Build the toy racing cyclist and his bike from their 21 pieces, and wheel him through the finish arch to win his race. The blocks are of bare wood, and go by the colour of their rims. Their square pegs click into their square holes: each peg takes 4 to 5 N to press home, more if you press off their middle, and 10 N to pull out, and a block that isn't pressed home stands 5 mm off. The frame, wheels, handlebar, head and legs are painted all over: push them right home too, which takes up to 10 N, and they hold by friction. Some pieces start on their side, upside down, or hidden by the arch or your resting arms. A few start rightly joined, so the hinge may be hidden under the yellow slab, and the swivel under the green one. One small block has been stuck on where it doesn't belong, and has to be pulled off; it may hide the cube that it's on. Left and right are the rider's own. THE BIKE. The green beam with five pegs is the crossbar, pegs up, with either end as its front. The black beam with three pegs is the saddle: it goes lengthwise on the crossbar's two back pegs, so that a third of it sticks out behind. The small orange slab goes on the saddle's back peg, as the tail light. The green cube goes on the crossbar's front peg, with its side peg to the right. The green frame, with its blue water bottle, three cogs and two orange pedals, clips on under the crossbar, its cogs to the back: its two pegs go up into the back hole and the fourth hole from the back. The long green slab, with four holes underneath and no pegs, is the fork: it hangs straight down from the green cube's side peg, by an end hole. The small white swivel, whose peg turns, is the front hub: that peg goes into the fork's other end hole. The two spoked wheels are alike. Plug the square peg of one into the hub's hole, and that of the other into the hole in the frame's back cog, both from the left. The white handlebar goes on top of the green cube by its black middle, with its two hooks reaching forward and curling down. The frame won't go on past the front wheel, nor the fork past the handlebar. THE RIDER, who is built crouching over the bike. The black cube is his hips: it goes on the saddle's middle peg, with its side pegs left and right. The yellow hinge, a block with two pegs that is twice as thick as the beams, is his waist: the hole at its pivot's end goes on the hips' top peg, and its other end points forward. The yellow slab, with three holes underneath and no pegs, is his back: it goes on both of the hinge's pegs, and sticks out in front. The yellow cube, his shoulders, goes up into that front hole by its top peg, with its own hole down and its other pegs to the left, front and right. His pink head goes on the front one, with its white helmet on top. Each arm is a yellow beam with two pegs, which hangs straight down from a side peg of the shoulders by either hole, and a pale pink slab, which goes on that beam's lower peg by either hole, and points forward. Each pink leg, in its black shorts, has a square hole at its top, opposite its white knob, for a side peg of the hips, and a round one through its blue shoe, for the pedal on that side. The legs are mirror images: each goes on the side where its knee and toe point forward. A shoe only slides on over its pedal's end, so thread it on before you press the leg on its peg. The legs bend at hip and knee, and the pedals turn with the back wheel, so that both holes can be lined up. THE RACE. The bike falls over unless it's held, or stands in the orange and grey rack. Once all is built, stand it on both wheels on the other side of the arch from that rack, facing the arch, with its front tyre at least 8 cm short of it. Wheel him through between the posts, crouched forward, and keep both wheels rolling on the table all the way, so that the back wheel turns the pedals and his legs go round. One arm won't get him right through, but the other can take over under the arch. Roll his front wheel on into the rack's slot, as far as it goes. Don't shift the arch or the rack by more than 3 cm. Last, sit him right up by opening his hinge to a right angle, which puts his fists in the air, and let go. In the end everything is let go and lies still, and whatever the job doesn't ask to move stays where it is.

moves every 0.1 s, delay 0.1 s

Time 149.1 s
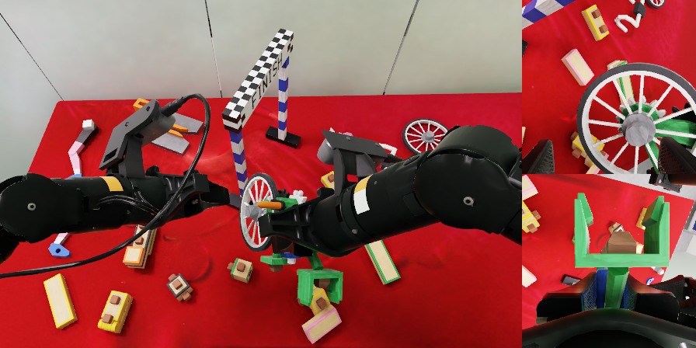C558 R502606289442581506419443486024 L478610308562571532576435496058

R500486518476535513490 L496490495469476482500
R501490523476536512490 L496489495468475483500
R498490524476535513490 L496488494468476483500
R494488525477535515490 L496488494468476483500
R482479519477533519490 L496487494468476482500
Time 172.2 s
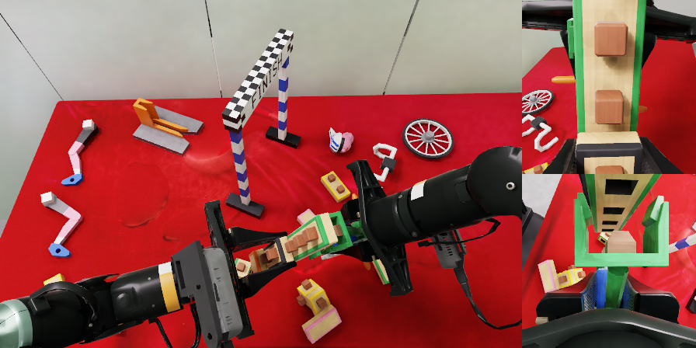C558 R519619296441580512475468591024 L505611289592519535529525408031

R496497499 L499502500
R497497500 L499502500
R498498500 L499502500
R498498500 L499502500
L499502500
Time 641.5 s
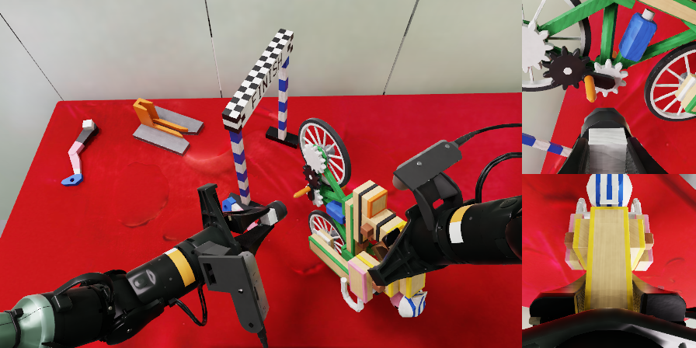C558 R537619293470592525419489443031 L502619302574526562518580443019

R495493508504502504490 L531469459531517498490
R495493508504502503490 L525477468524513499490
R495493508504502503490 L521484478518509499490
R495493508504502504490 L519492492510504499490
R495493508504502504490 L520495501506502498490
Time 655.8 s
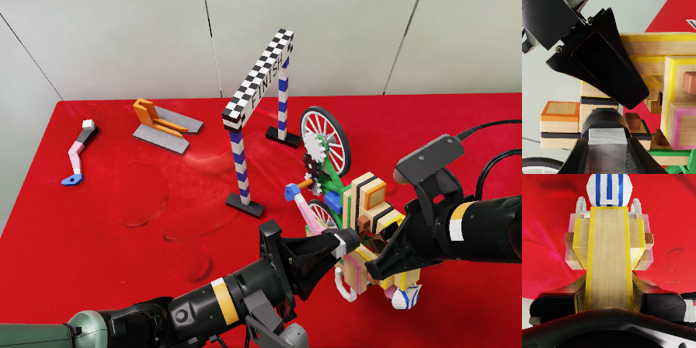C558 R536617295468590529418489444031 L519609289587504548514593466019

R502501501 L496502497
R502501501 L497503498
L497503498
L497503498
L497503498
L497503499
L497503499
L497503498
L497503498
L497503498
L497504499
L497504499
L497504499
L497504499
L497504499
L497503499
L497503498
L497504498
L497504499
L497504499
L497504499
L497504499
L497504499
L497504499
L497504499
L497504499
L497504499
L497504498
L497503498
L498503499
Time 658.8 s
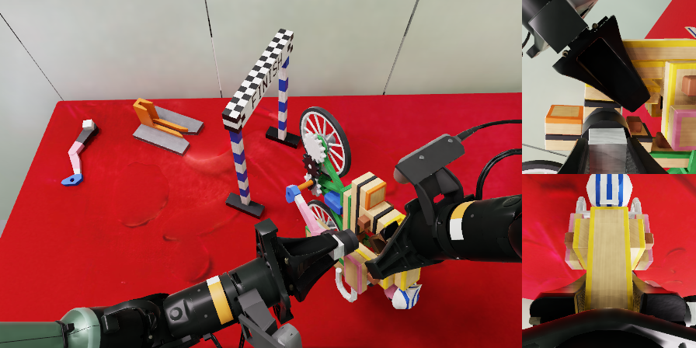C558 R536617295468590529418488444031 L518609288588504547514593465019

L497503500
L498503500
L498503499
L498503499
L498503499
L498503499
L498503499
L498501499
L499499499501500500490
L499500498503499502490
L498500497505498503490
L499501498506497504490
L499503499505497504490
L499504500503497503490
L499503501
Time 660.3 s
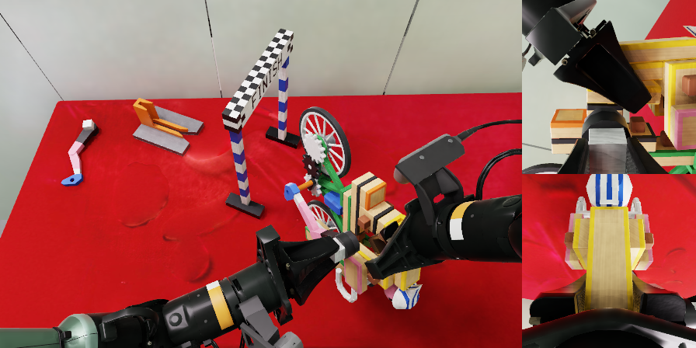C558 R536617295468590529418488444031 L518609287588503548512595471019

L499503501
L499503501
L499503500
L499503500
L499503501
L499503501
L499503501
L499503501
L499503501
L499503501
L499503500
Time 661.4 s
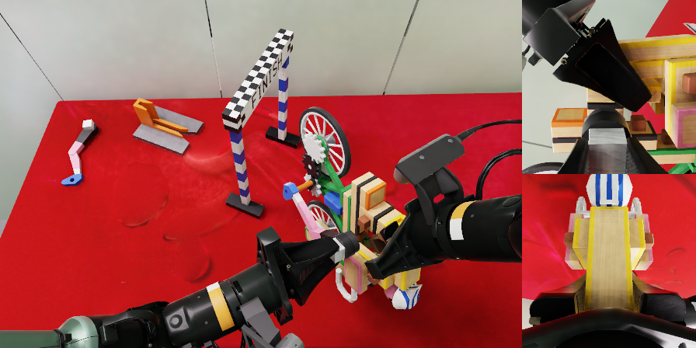C558 R536617295468590529418488444031 L518609287587503549512595472019

L500503500
L500503500
L500503500
L500502500
L500502500
L500502500
L500502500
L500502500
L500502500
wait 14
L501500501
L502501502500502501490
L504501503500503500490
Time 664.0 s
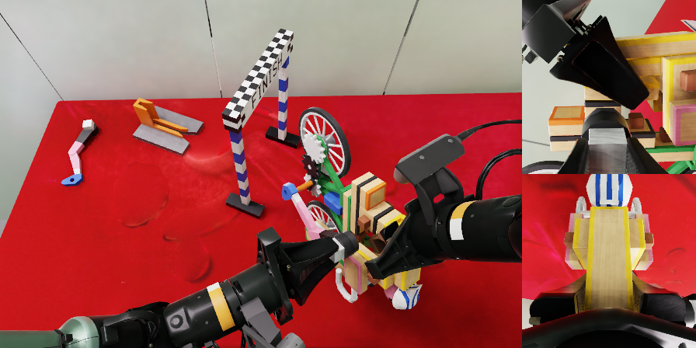C558 R536617295468590529418488444031 L518610287587504549511595472019

L506500503500504499490
L508498504500504498490
L509495504500504497490
L509492504501504496490
L508491503501503496490
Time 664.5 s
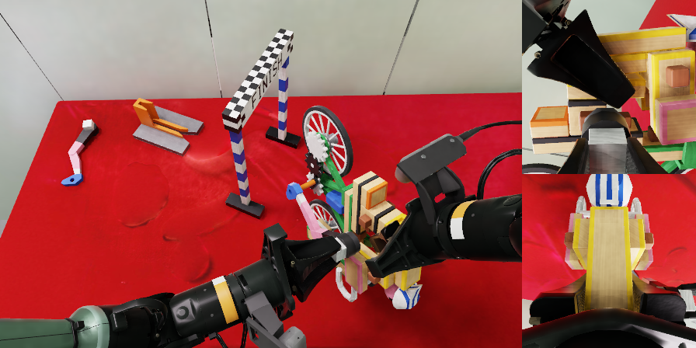C558 R537617295468590529417488445031 L520612289588507546508595471019

L507491502501503496490
R498500499 L506490501501502496490
R498500498 L505490500501502496490
R498500498 L504489500501501496490
R497499498 L504489500501501496490
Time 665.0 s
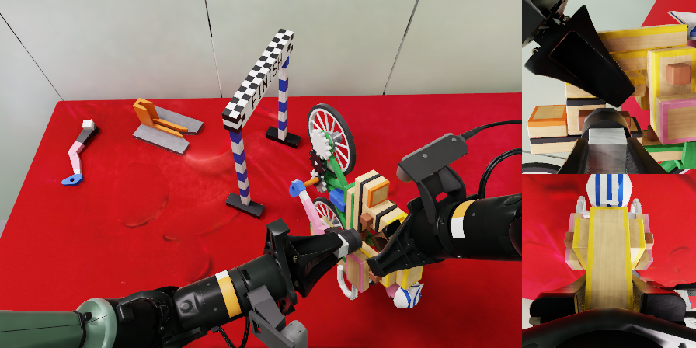C558 R537617296469590529417489446031 L521613290589507545508595470019

R497500498 L504489500501502496490
R498500498 L504489499501502496490
R497499498 L504489500501501496490
R497499498 L504489500501501496490
R497499498 L504489499501501496490
R497500498 L504489499502502497490
R497500499 L505489499502502496490
R498499499 L504489499502502496490
R498499499 L504489499501501496490
R498499499 L504489499501501497490
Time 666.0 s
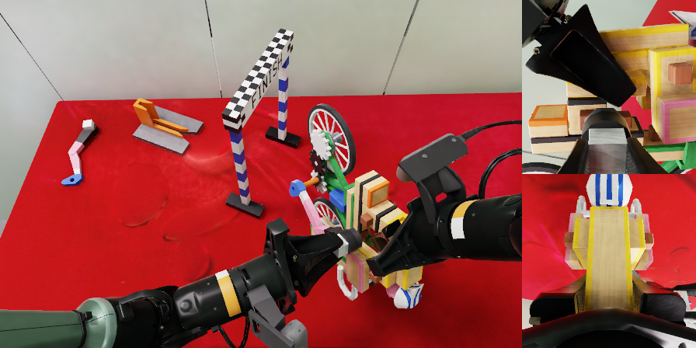C558 R537617296469590529417489446031 L520613290589506545508595470019

R498499499 L504490499501501497490
R498499499 L504490499502502497490
R498499499 L504490499502502497490
R498500499 L504490499501502497490
R498500499 L504489499501501497490
R498499499 L504489499501501497490
R498499499 L504490499501501497490
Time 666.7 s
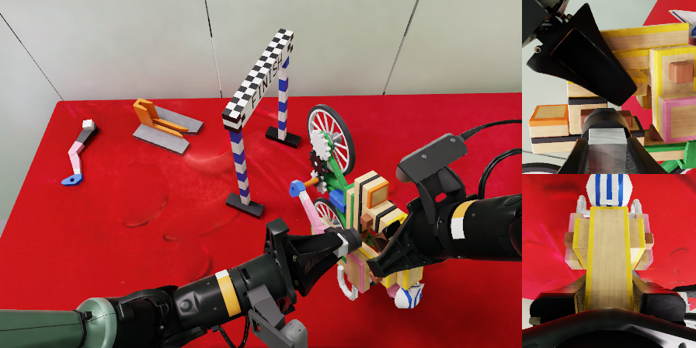C558 R537617296469591529417489445031 L521613290589506545508595470019

R498500499 L505489499502502497490
R498500499 L505489499502502497490
R498499499 L504489499502502497490
R498499499 L504490499501501497490
R498500499 L504490499501501497490
R498500499 L501495499501501498490
R498499499 L498500499500500500490
R498499499 L495499498
L493497496
L493493495
L493491494
L495488495500500497490
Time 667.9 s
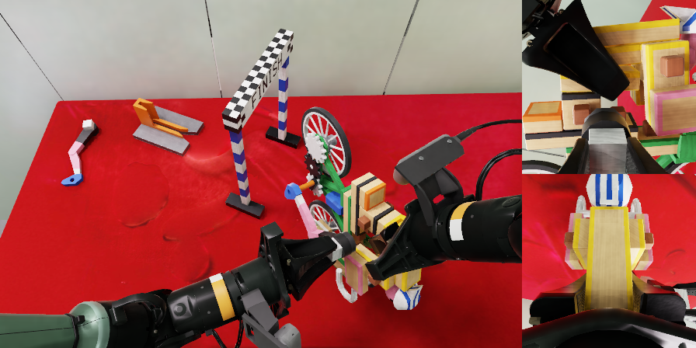C558 R536617295468590528418489443031 L518614289589508545507595470019

R502500502 L497487495500499497490
R502500502 L500487497499499497490
R502500502 L502488498499499497490
R502500502 L503490500
R502500502 L504490501
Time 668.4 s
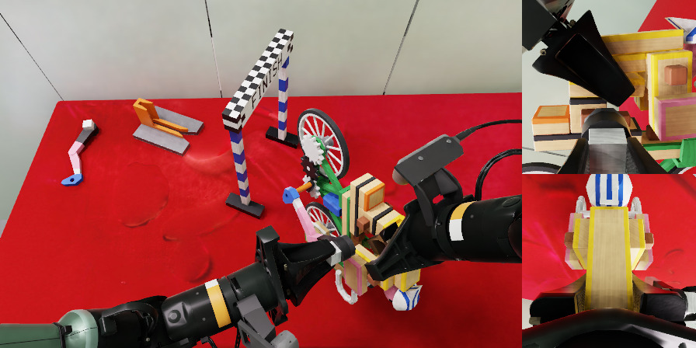C558 R536617295468590528419488443031 L518612287589507546509594468019

R502501502 L503490502
R502501502 L502491501
R502501502 L501492501
R502501502 L501492501
R502501502 L501492501
R502501502 L502492501
R502501501 L502492501
L501493501
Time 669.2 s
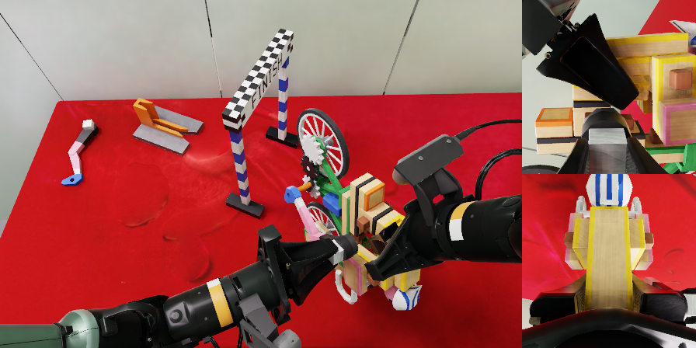C558 R536617295467590528419488443031 L518611287589506546510594468019

L501494501
L501494501
L501494501
L500494501
L500494501
L500495501
L500495500
L500495501
L500495501
L500495501
L500495501
L500495501
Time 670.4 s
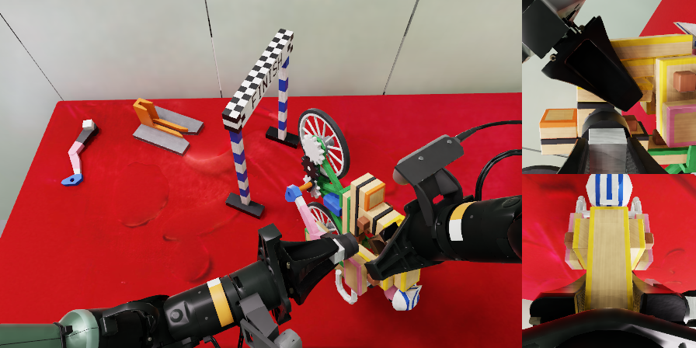C558 R536617295468590528418488444031 L519610287589506546510594469019

L500497500
L500498500
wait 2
L500500501
L500501501
L500502501
L500503500
L500502500
L500503500
L501503501
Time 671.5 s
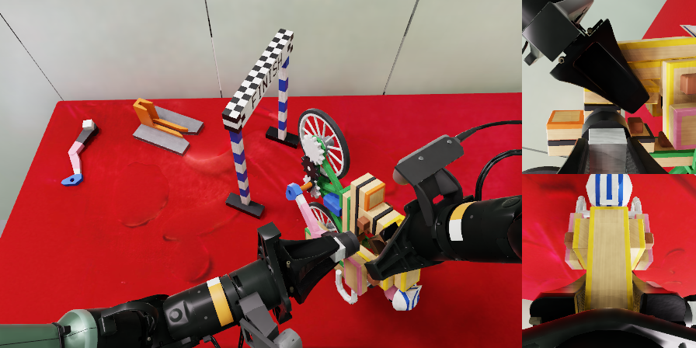C558 R536617295468590528418488444031 L519609287589505546511594469019

L501503501
L502504501
L503503500
L503503500
L503502501
L503502501
L503502501
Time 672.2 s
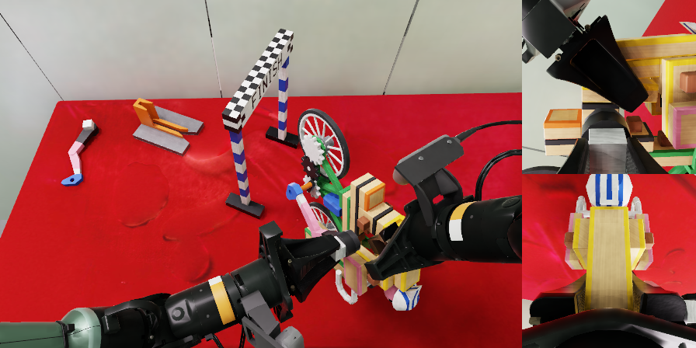C558 R536617295468590528418488444031 L519610288588505546511594469019

L504502501
L504502500
L504502500
L504502501
L503502500
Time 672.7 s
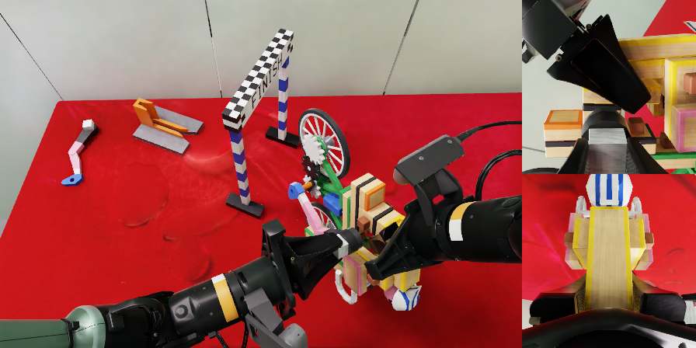C558 R536617295468590528418488444031 L520610289588505547511594469019

L502502500
L502503500
L502503500
L502503500
L501502499
L501502499
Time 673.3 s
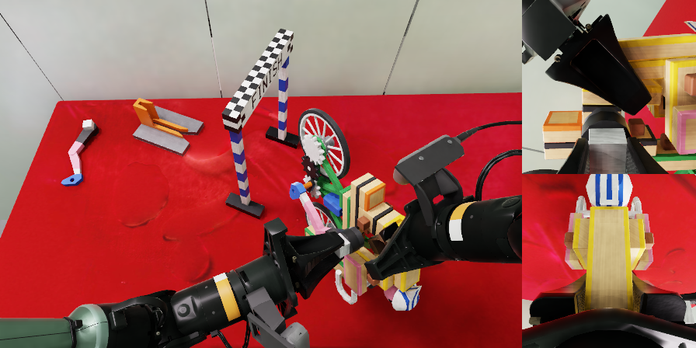C558 R536617295468590528418488444031 L520610289588505547511594469019

hold
hold
hold
hold
hold
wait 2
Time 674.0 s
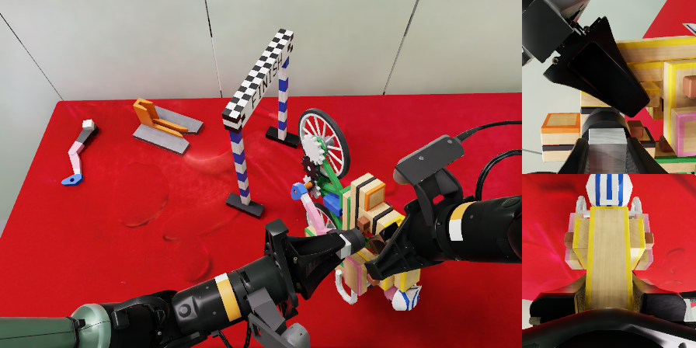C558 R536617295468590528418488444031 L521610289589505546511594469019

L500500501
L501499502
L503499502
L504499503
L503501504498498500490
L502502504497497500490
L501504505496496500490
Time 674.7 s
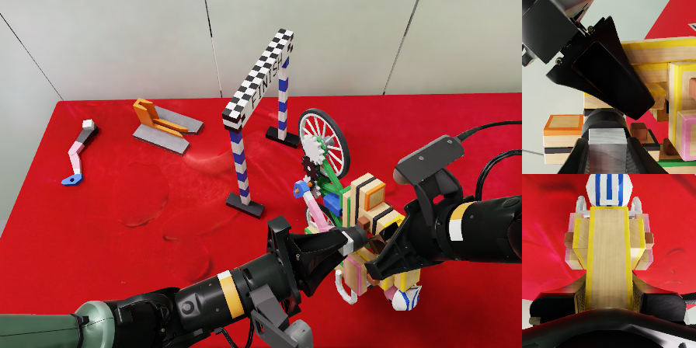C558 R536617295468590528418488444031 L522610290588504547512594468019

L500504506494495499490
L500504506494495499490
L501503505495496499490
L502502504497497499490
L502501502
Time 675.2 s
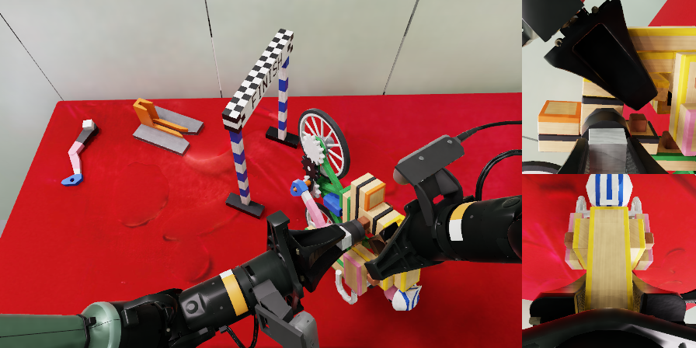C558 R536617295468590528418488444031 L522611292586506551515592464019

L502500501
hold
hold
hold
hold
hold
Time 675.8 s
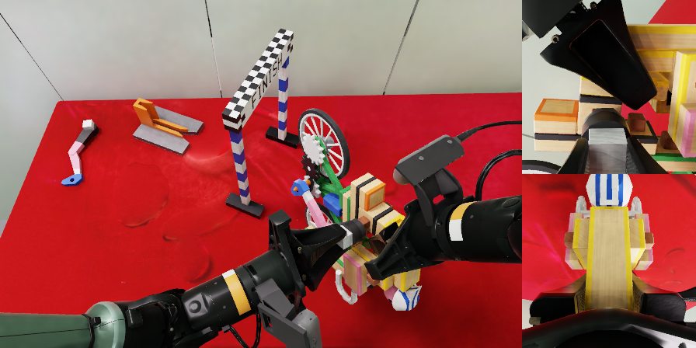C558 R536617295468590528418488444031 L522611292586506552516592463019

hold
hold
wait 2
L500500501501500501490
L500500501503500502490
L501499501504500503490
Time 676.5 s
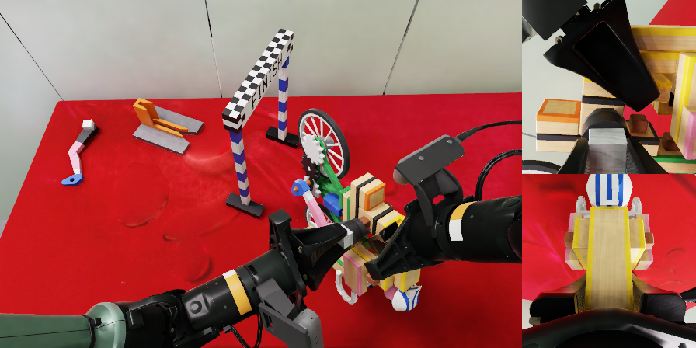C558 R536617295468590528418488444031 L522611292585506552516592463019

L501500502504500503490
L501500502503500503490
L500501502
L500502502
L501502502
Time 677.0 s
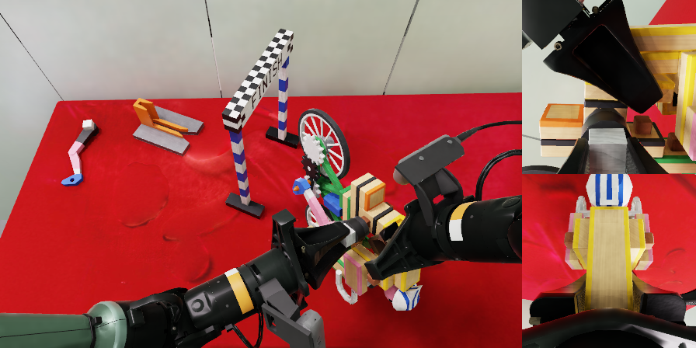C558 R536617295468590528418488444031 L523610293585505552514593467019

L501502502
L502502502
L502502502
L502501503
L501501502
L501501502
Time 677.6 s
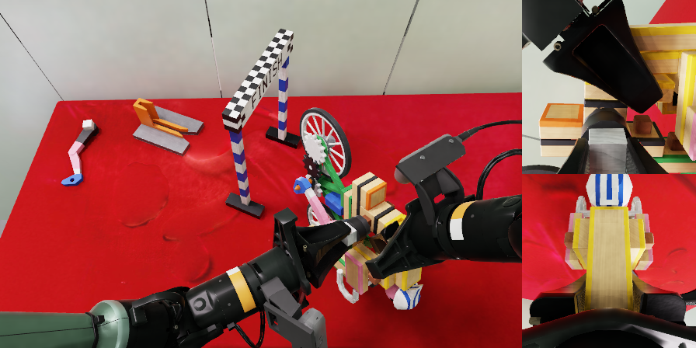C558 R537617295468590529418489445031 L523611293585506552514593467019

hold
hold
hold
hold
hold
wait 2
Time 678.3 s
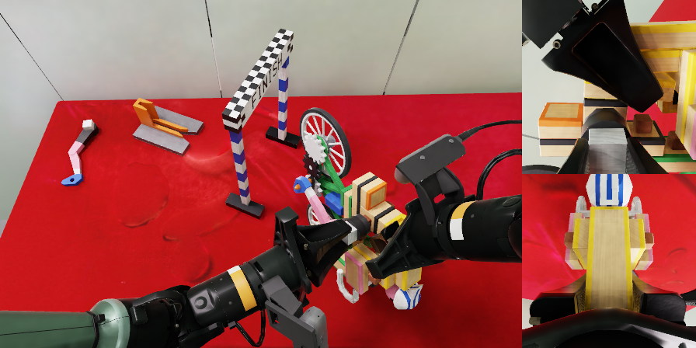C558 R537617295468590529418489445031 L523611294585506552514593467019

R499499499 L500501501
R497499497499498501490 L499501503
R497499498 L499504502500500501490
R497498499500499501490 L498506502499499502490
R497496500501499501490 L498509500498500503490
R496494502502499502490 L499513498498500504490
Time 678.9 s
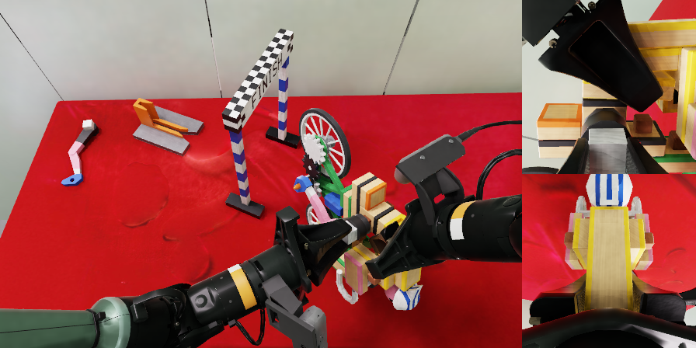C558 R536617295468590528418488445031 L524611294585506552513594468019

R497496500501499501490 L497513502497499503490
R498497498 L495513506497498503490
R497494501502499502490 L497516502497499505490
R495491504504499503490 L498520496497501506490
R496493501502499502490 L496519502496499505490
R498496499501498501490 L493518507496497505490
R497497499 L497509505497498501490
R496498498 L500500502498499498490
R496499497500498500490 L500501502499499500490
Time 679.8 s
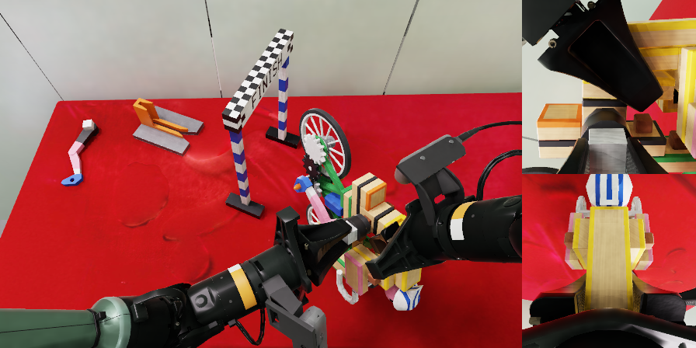C558 R536617295468590528418488445031 L524611294585506552513594468019

R497500496499498500490 L500502501501500501490
R500500498499499499490 L499502501500500501490
R502500501500500499490 L499503500499500500490
R502500500 L498503500
L498502501
L498503501
L498503500
L499502500
L499502501
L498502500
L498503500
L499502500
L498502500
L498502501
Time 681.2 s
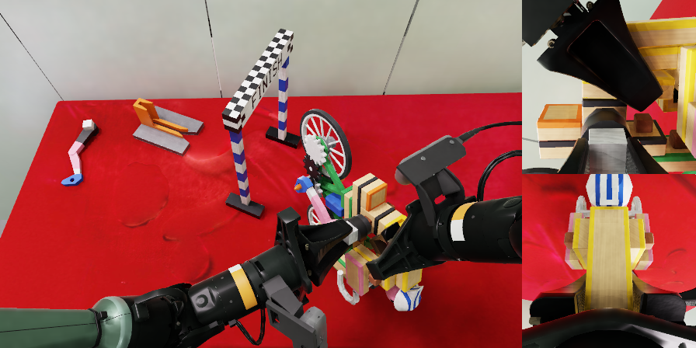C558 R537617295468590528418488445031 L524611294586506551512594469019

L498502501
L498502501
L498502501
L498502501
L498502501
L498502501
L498502501
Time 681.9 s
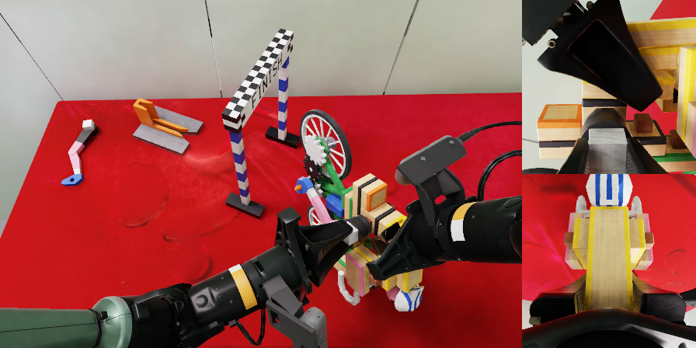C558 R537617295468591528418489445031 L524611294586506551512594468019

L498502501
L498502501
L499502501
L499502501
L499502501
L499502501
L499502501
R497499501 L500502498
R495498501501499502490 L502502496501501501490
R493497500501498503490 L502502497
R490497498500497503490 L502502498
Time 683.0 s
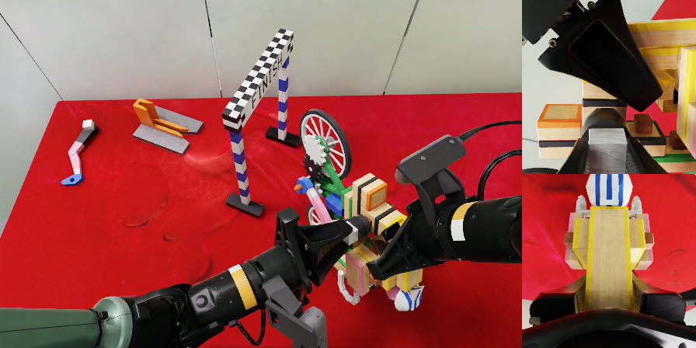C558 R537617295468591528418489444031 L524611294586505551513594468019

R489497497500497503490 L503501499
R486497495500496504490 L503500500
R485497494500495505490 L503498501501500500490
R484497493499495505490 L504497502
R486497495500495504490 L504497501
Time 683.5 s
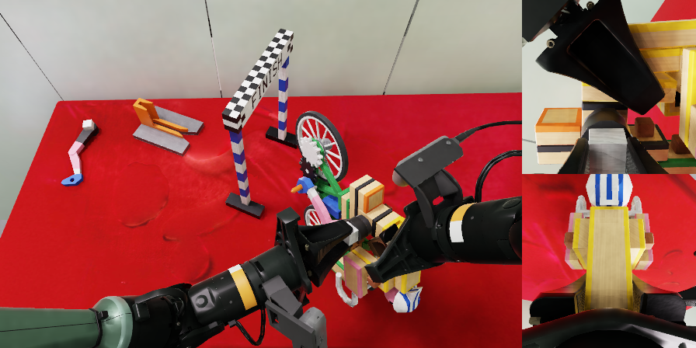C558 R535617294467590527419487443031 L524611294586505551513594468019

R488497496500495503490 L504496501
R488497496500496504490 L504496501
R488497496499498504490 L503495502501499499490
R489497496500498504490 L503497503
R489497497500497504490 L503498503500499500490
R489498497500496503490 L503499502
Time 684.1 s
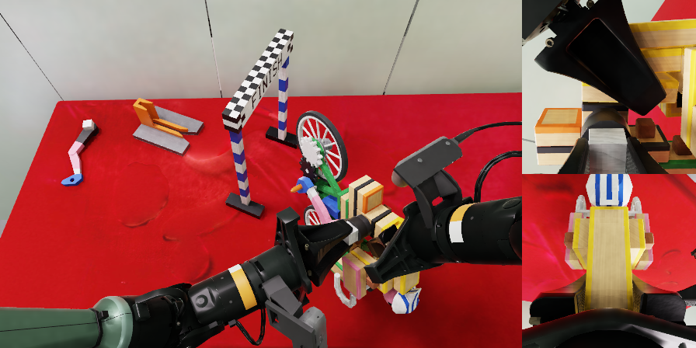C558 R535617294467590527419487443031 L524611294586505551513594468019

R489498497501495502490 L504500501500500501490
R490498497500496503490 L503498501
R491498497500497503490 L503497501500500500490
R491498498500497503490 L503498501
R491498497500497503490 L503498501
R491498497500497503490 L503497501
R491498497500497503490 L503498501
R491498497500497503490 L503497501
R491498497500497503490 L503497501
R491498497500497502490 L503498501
R491498498500497502490 L503498501
R488498495499496503490 L504494502501499499490
R485498493499495504490 L504491504501499498490
R483499490498495505490 L505488505502499497490
R481499488497494505490 L505485506502499496490
R479498487497493506490 L505485506502498496490
R478498487497493506490 L506484507502498495490
R479498487497493506490 L505485507502498496490
R479498487497493506490 L505487507502498496490
R479498487498493505490 L506487507502498497490
R479498487498492505490 L506487506502499497490
R479498488498492505490 L506487506502499496490
R480498488497493505490 L506486506502499496490
R480498488497493505490 L506486506502499496490
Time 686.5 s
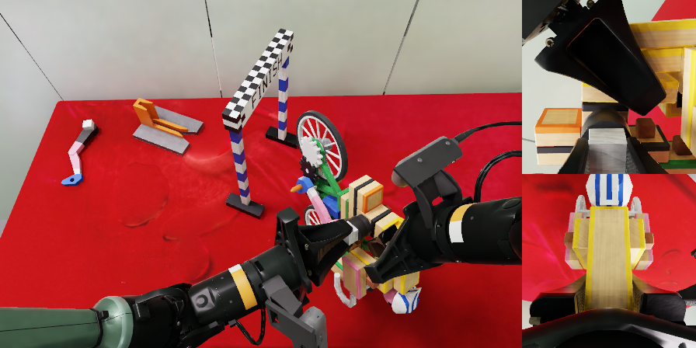C558 R535617294467590527419487443031 L524611294586505551513594468019

R480498488498493505490 L506486506502499496490
R480498488498493505490 L506486506502499496490
R480498488497493505490 L506486506502499496490
R480498488497493505490 L506486506502499496490
R480498488497493505490 L506486506502499496490
R480498487497493505490 L506486506502499496490
R480498488497493505490 L506486506502499496490
R477496488497493507490 L506490507502498498490
R475494488497494509490 L506494507501498499490
R475494487498493508490 L506496507501499500490
R474494487499491507490 L506497506
R474495486499490507490 L507496505502499500490
R474495485498489507490 L508494504503500500490
R473493486498491508490 L507491505502499498490
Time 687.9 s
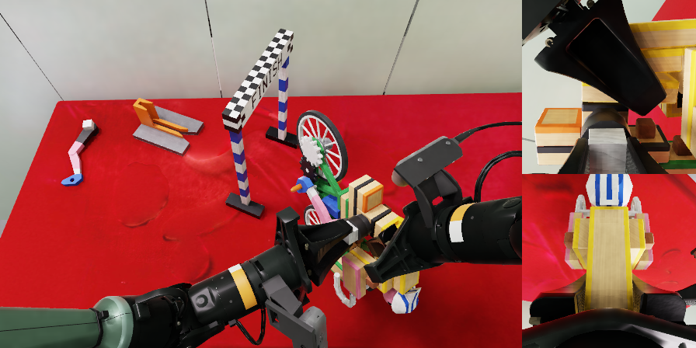C558 R535617294466590527419487443031 L524611294586505551513594468019

R471492487498494510490 L506488507501498497490
R475494488498494508490 L506491505502499498490
R480496490498495506490 L506493504502500499490
R484498493499496505490 L505493502
R489499496499498503490 L504493501
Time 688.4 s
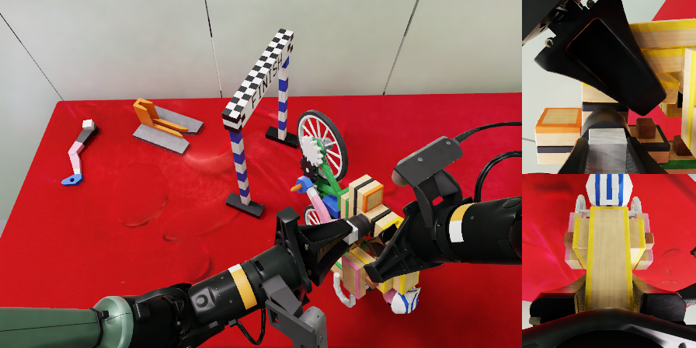C558 R535617294466590527419487443031 L524611294586505551513594469019

R494501499499500502490 L504493499
R499502501499501500490 L503494498503501499490
R502503503500503499490 L503494497
R505504504500504498490 L502494496
R505504504499503499490 L502494496
R504504503499503499490 L502494496
R503504503 L502494497
R503504503 L502494497
